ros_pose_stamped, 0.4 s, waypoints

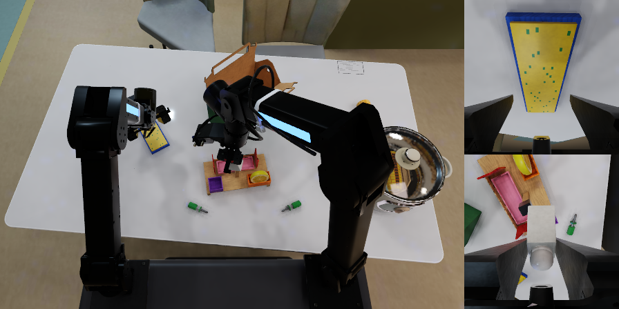R 293 -16 229, -7 9 -99, -96 27 9, 30. L 501 277 49, 41 24 -88, -50 87 0, 80. Camera -3 -4 912, 40 -2 -92, -4 -100 0
right_pose: {position: {x: 0.2929, y: -0.0156, z: 0.2293}, orientation: {x: 0.601, y: -0.797, z: -0.059, w: 0.001}}
right_gripper: {position: 0.0302}
left_pose: {position: {x: 0.5009, y: 0.2766, z: 0.0487}, orientation: {x: -0.250, y: 0.936, z: 0.065, w: 0.239}}
left_gripper: {position: 0.0795}

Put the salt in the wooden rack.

right_pose: {position: {x: 0.2748, y: 0.0371, z: 0.1503}, orientation: {x: 0.726, y: -0.669, z: -0.114, w: -0.111}}
right_gripper: {position: 0.0000}
left_pose: {position: {x: 0.5059, y: 0.2785, z: 0.0475}, orientation: {x: -0.243, y: 0.936, z: 0.065, w: 0.246}}
left_gripper: {position: 0.0808}
